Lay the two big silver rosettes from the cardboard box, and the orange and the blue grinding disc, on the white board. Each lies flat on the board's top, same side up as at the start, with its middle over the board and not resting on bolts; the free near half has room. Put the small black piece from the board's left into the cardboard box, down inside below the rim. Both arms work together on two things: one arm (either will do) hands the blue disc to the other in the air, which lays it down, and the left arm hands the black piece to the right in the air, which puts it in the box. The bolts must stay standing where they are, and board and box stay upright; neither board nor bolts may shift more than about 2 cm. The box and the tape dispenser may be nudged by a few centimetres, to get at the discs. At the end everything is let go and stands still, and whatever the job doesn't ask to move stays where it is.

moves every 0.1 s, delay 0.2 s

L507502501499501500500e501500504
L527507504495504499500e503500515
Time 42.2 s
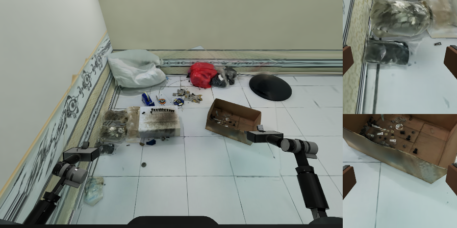C547 R619696399499569572600498503074e626656262 L385706377498567574600502501074e381659238 E500548

L551511506490509497500e505500529
L570511505487514498500e507498540
L581509500484517500500e509495548
L583505493483520502500e511492553
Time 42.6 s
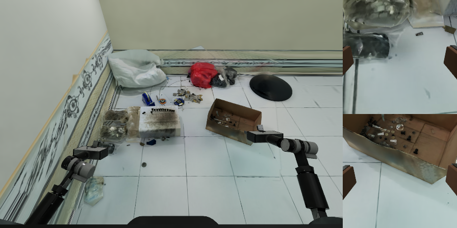C547 R619696399499569572600498503074e626656262 L402711378507576565599499490074e383658246 E500548

L577500486484522505500e512488553
L565496480484522508500e512485552
L548492479486521509500e511483548
L532490481489518510500e510484540
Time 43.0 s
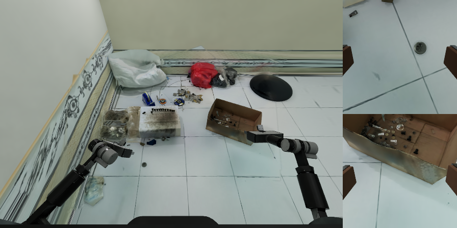C547 R619696399499569572600498503074e626656261 L437713372519591537592497460074e387655268 E500548

L520492485492513509500e508486530
L510494493496508505500e505491518
L503497499498503502500e502497507
hold
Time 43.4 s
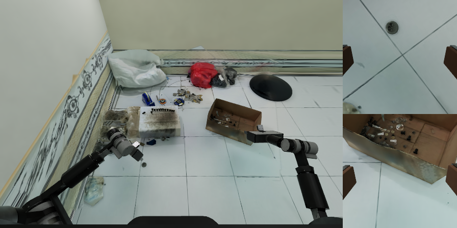C547 R619696399499569572600498503074e626656261 L449711365514597518580500441074e391649283 E500548

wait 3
B505497502
B509495504
B513493506
B517491506
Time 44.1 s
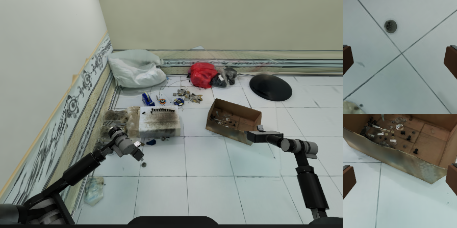C547 R619696399499569572600498503074e626656262 L450710364512598516579500438074e392648285 E500548

B518491507
B518490507
B518490507
B518490507
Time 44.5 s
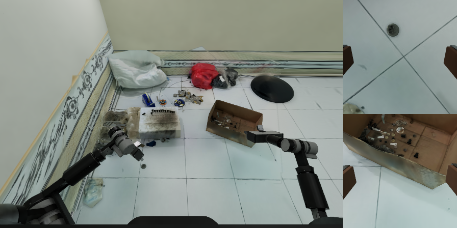C549 R615699393500569572600498502074e621659255 L446713360513598516578500437074e386651282 E500548

B518490508
B518491508
B518491507
B518491507
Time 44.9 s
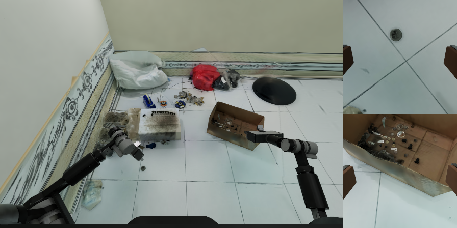C549 R617703393500569572600498502074e622662255 L448716360513598516578500437074e388654282 E500548

B518490507
B518490507
B518490507
B519490508
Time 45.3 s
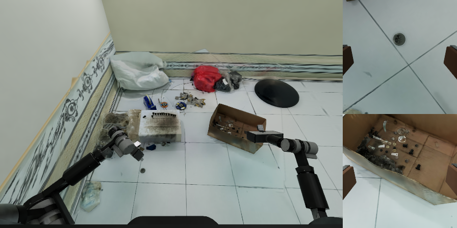C549 R622701391501569572600498500074e625660253 L453714361513598516577500436074e391652283 E500548

B519490508
B519490507
B518490507
B518490507
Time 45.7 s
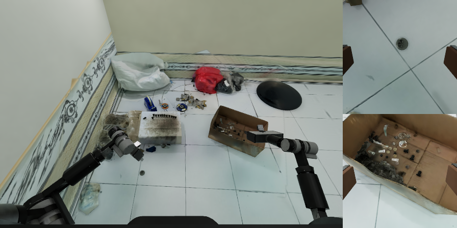C548 R619701392500569572600498501074e623660254 L450715361513598516577500437074e389653283 E500548

B518491507
B518491508
B518491507
B518490507
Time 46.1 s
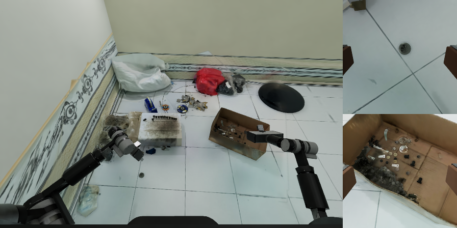C549 R619701394500569572600498501074e624660256 L450714362513598516578500437074e389652284 E500548

B518490507
B518490507
B518490508
B518490508
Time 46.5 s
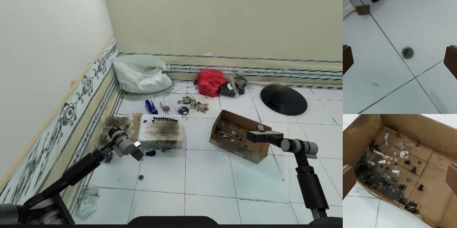C548 R622698397500569572600498502074e628658259 L453712364513598516578500437074e393650286 E500548

B518490507
B518490507
B518490507
B518490507
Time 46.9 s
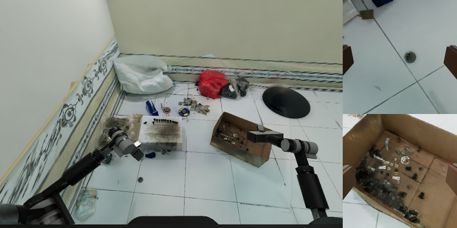C548 R623701391501569572600498500074e626661253 L454715362513598515577500436074e392653284 E500548

B518491507
B518491508
B518491508
B518490508
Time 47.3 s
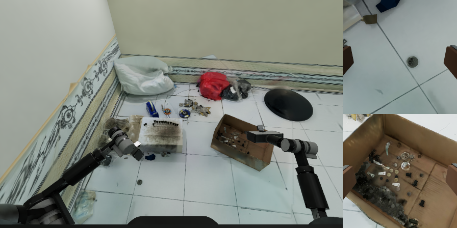C548 R621701394500569572600498502074e627660256 L452715361513598516578500438074e393652282 E500548

B518490507
B518490507
B518490507
B518490507
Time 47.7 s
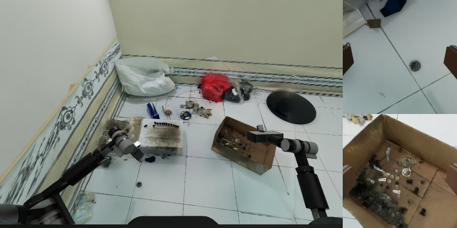C548 R618700393500569572600498501074e623659256 L449714362513598516577500437074e389651284 E500548

B518490507
B518490507
B518490507
B519490508
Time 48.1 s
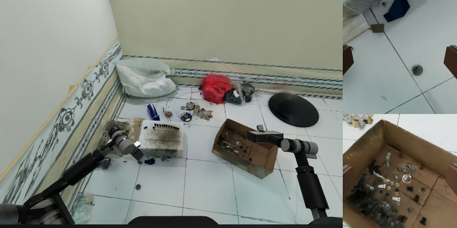C548 R617698394500569572600498501074e621658256 L448712362513598516577500437074e387650284 E500548

B519490508
B519490507
B518490507
B518490507
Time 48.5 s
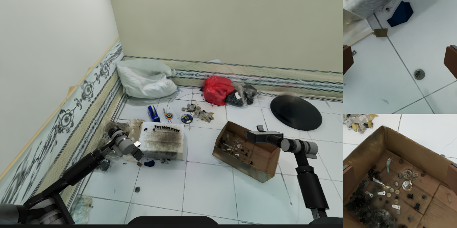C548 R617700393500569572600498502074e622660255 L448714361513598516578500437074e388652283 E500548

B518490507
B518490507
B518490507
B518490508
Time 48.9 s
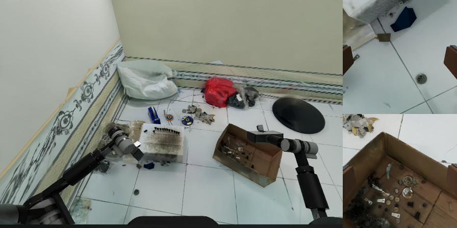C548 R616700389500569572600498502074e621659251 L447713356513598516578500437074e387651278 E500548

B518491508
B518491508
B518491507
B518490507
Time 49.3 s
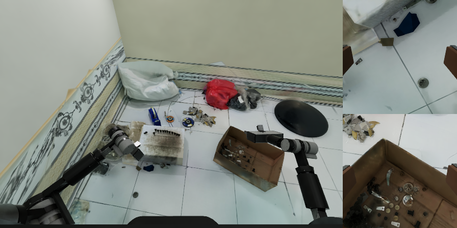C548 R618701390501569572600498500074e620660252 L448715361513598515577500436074e387652284 E500548

B518490507
B518490507
B518490507
B518490507
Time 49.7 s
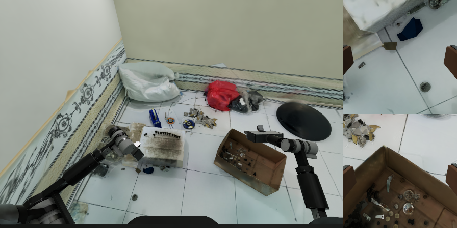C548 R614700393499569572600498503074e621659255 L446714359513598516578500438074e386651281 E500548

B518490507
B518490508
B518490508
B518490507
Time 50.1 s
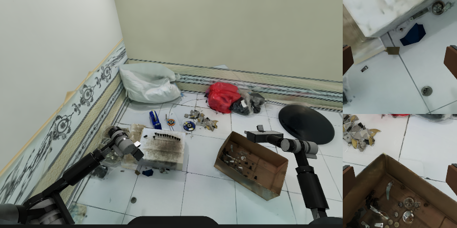C548 R618701394499569572600498502074e624661256 L450715361513598516578500438074e390653282 E500548

B518490507
B518490507
B518490507
B518490507
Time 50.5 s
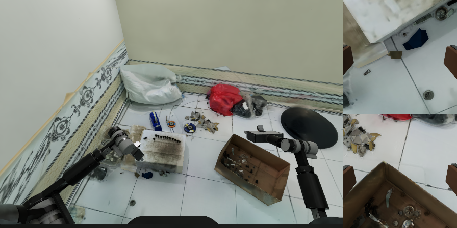C548 R619701393500569572600498501074e624661256 L450715362513598516578500437074e390653284 E500548

B518490507
B518490508
B518490508
B518490507
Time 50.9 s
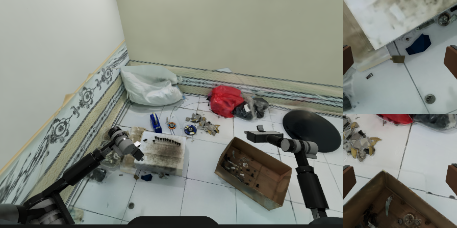C548 R622700396500569572600498502074e628660258 L454714363513598516578500437074e394652285 E500548

B518490507
B518490507
B518490507
B518490508
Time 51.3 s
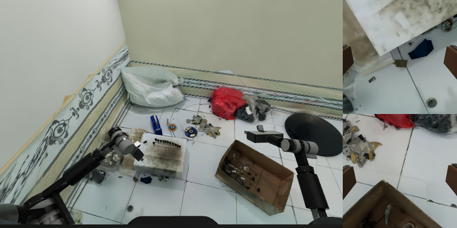C549 R615701393500569572600498501074e620660255 L446715362513598516578500437074e386653283 E500548

B518490508
B518490507
B518490507
B518490507
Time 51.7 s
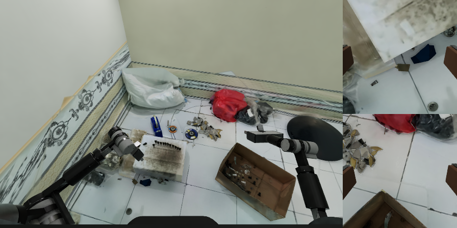C549 R619703390500569572600498502074e624663252 L450717358513598516578500437074e390655280 E500548

B518490507
B518490508
B518490508
B518490507
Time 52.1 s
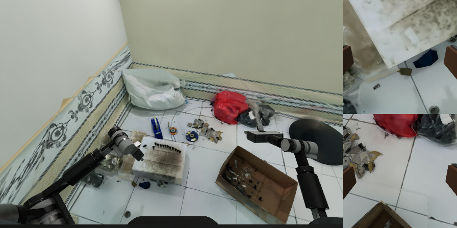C548 R620701396499569572600498503074e627660259 L452714362512598516579500438074e392652283 E500548

B518490507
B518490507
B518490507
B518490507
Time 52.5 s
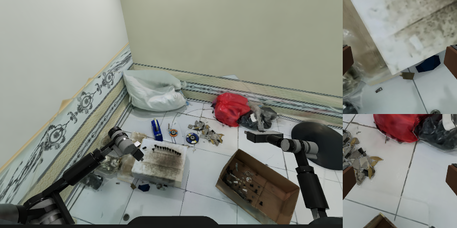C548 R619701395500569572600498502074e625661257 L451715362513598516578500438074e391653283 E500548

B517490507
B517490508
B518490508
B518490507
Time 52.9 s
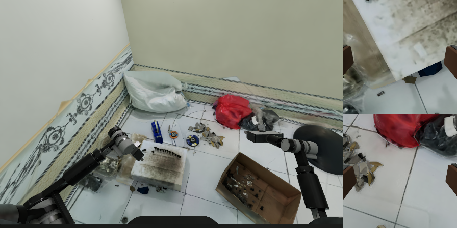C548 R614701391501569572600498501074e618660253 L445714360513598516577500436074e384652282 E500548

B518490507
B518490507
B518490507
B518490507
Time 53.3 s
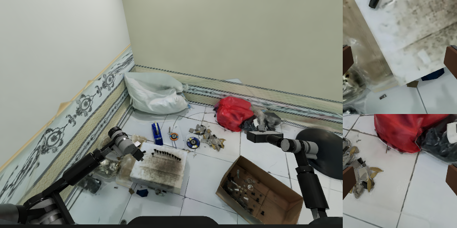C547 R613696391501569572600498500074e615655253 L443710362513598515577500436074e382647285 E500548

B518490508
B518490508
B518490507
B518490507
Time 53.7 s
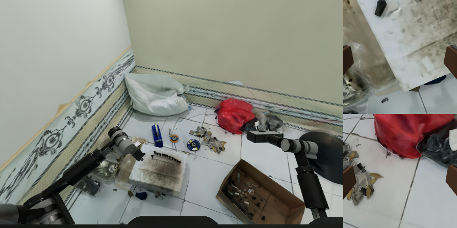C548 R619700395500569572600498501074e624660257 L450714363513598516578500437074e390652285 E500548

B518490507
B518490507
B518490508
B517490507
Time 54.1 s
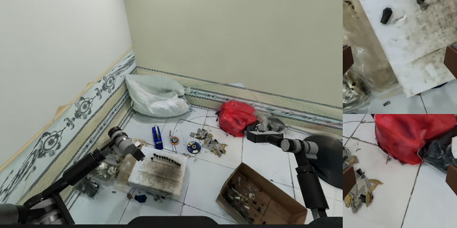C548 R618702394500569572600498502074e624662256 L450716361513598516578500437074e390654283 E500548

B513492506
B509494504
B505497502
hold
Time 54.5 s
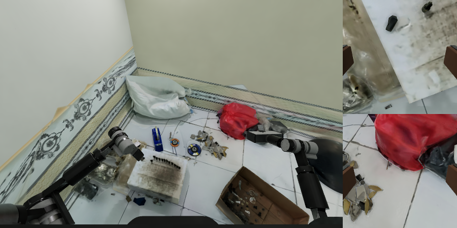C549 R620701393500569572600498501074e624661255 L451715362513598516577500437074e390653284 E500548

hold
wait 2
L502503500500502500500e500499501
L508510502499507501500e503495509
L514519504497513503500e509488520
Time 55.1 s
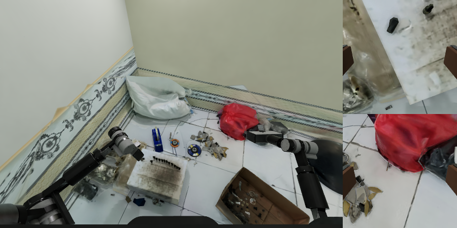C549 R620701393500569572600498501074e624661255 L451715362513598516577500436074e390652285 E500548

L515524505496517505500e513483528
L511525507495518506500e515478532
L504524510495518507500e516475533
L497521512496516507500e515475530
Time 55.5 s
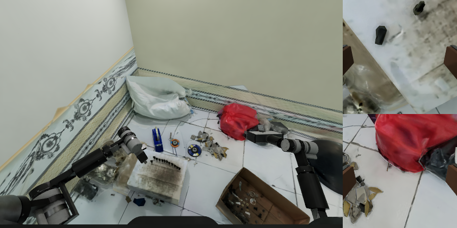C549 R620701393500569572600498501074e624661255 L456725363510599508561500421074e394647293 E500548

L491516513497513506500e513477526
L489510512498509504500e509481519
L493504509499505503500e506488511
L497501504e503495504
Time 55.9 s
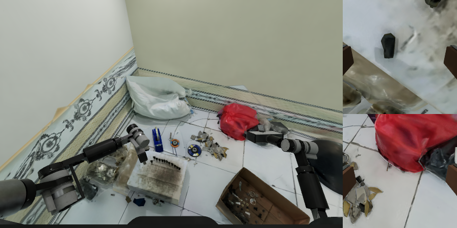C549 R620701393500569572600498501074e624661255 L454734368502600500542500409074e400637305 E500548

hold
hold
hold
hold
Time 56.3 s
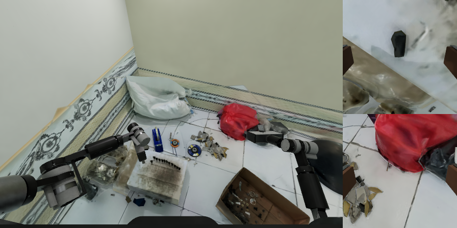C549 R620701393500569572600498501074e624661255 L453734369500600500539500408074e402635308 E500548

L500499500500501500460
L500498500500502500460
L500500500500502500483
L500502500500501500495e504505494
L500504500e506506493
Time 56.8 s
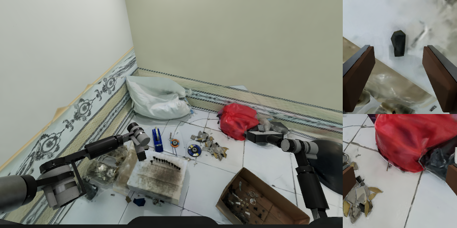C549 R620701393500569572600498501074e624661255 L453734369500600500537500407038e402635307 E500548

L501506498
L500505499
L500505500
L500504500
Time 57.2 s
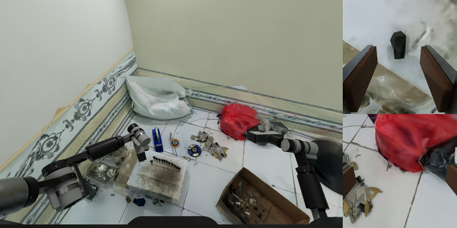C549 R620701393500569572600498501074e624661255 L453736369500600500537500407035e403636306 E500548

L500503500
L500503500
L500503500
L500503500
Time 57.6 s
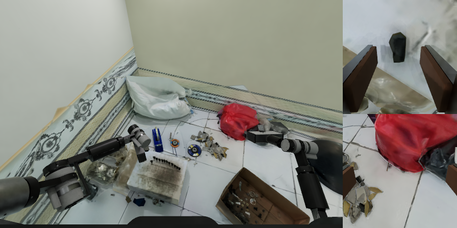C549 R620701393500569572600498501074e624661255 L453738369500600500537500407034e404636306 E500548

hold
L500501500
L500501501
L500501501
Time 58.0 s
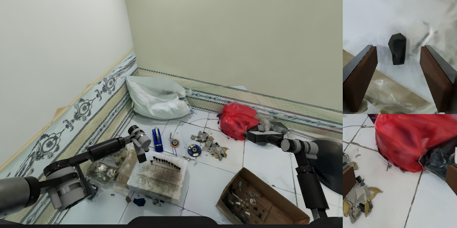C549 R620701393500569572600498501074e624661255 L453739369500600500537500407034e405635306 E500548

L501502500
L501502500
L500502500
L500502500
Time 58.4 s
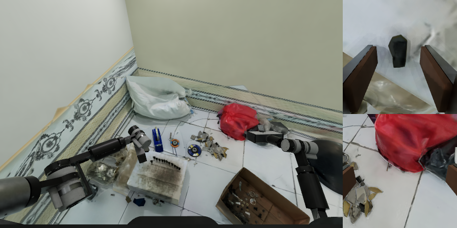C549 R620701393500569572600498501074e624661255 L453740369500600500537500407034e406635306 E500548

L500502500
hold
L500501500
L500502500
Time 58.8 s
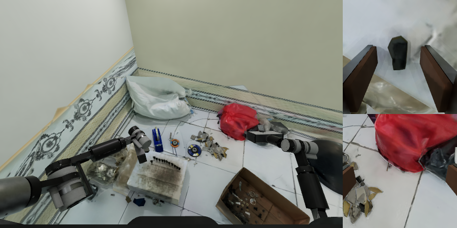C549 R620701393500569572600498501074e624661255 L453741369500600500537500407034e406635306 E500548

hold
hold
hold
hold
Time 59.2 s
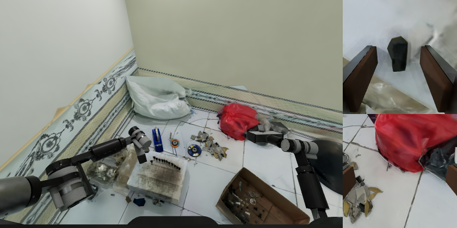C549 R620701393500569572600498501074e624661255 L453742369500600500537500407034e407635306 E500548

L500500500500500500472
L500500500500500500472
L500500500500500500492
L500500500500500500493
L500500500500500500493
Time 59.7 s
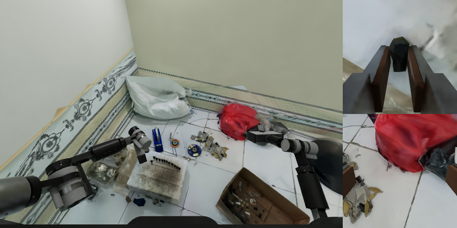C549 R620701393500569572600498501074e624661255 L453742369500600500537500407013e407635306 E500548

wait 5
L504499493498494495490e492505496
L511494480492481486490e477515487
L511486475488474481490e469520482
L506485484491480486490e475515485
